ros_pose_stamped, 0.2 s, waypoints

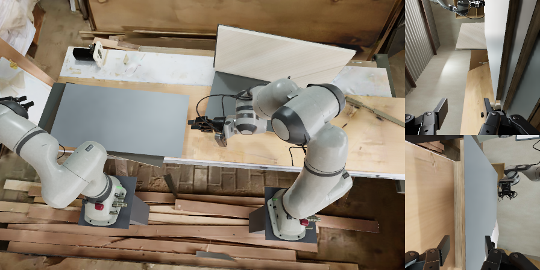R 328 50 87, 3 97 -26, 0 26 97, 53. L 367 824 141, 44 -90 4, 4 -2 -100, 53. Camera -193 -21 1274, 37 1 -93, 7 -100 2
right_pose: {position: {x: 0.3283, y: 0.0496, z: 0.0875}, orientation: {x: 0.009, y: 0.794, z: 0.608, w: 0.012}}
right_gripper: {position: 0.0528}
left_pose: {position: {x: 0.3666, y: 0.8243, z: 0.1411}, orientation: {x: -0.148, y: 0.678, z: -0.699, w: 0.175}}
left_gripper: {position: 0.0529}

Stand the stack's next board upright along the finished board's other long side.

right_pose: {position: {x: 0.3283, y: 0.0496, z: 0.0876}, orientation: {x: 0.009, y: 0.793, z: 0.609, w: 0.012}}
left_pose: {position: {x: 0.3597, y: 0.8408, z: 0.1179}, orientation: {x: -0.166, y: 0.672, z: -0.702, w: 0.172}}
left_gripper: {position: 0.0530}
